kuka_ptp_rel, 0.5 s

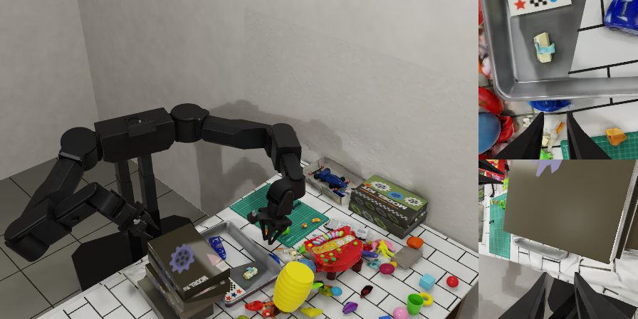R joints -69 39 50 -122 -107 -62 65, 515 -81 156, 22 64 -74, 28 -77 -58, 29. L joints 89 -44 -86 63 83 -64 -69, 643 255 91, 10 -30 -95, -99 -11 -7, 24. Torso joints 160. Base. Camera 1679 -365 1225, -74 37 -56, 45 90 0

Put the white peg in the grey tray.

R: GRIP(29.9)
L: PTP_REL {A1 1.41, A2 -6.99, A3 2.70, A4 1.45, A5 -7.79, A6 -11.67, A7 1.67}
L: GRIP(23.9)
